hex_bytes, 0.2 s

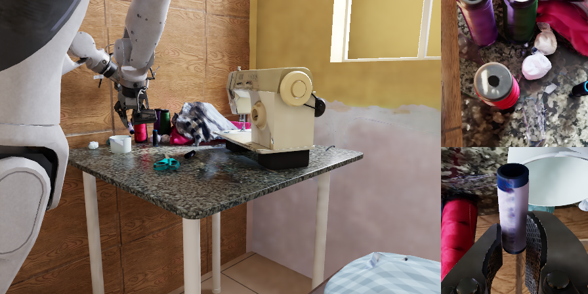R -296 157 1120, -21 89 40, -88 1 -48, 13. L -297 58 1265, 61 59 53, 65 1 -76, 121. Camera 250, 0 20 98, 100 0 0

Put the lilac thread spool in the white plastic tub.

75E8A88B17F97BC809FFF800800800800800800000
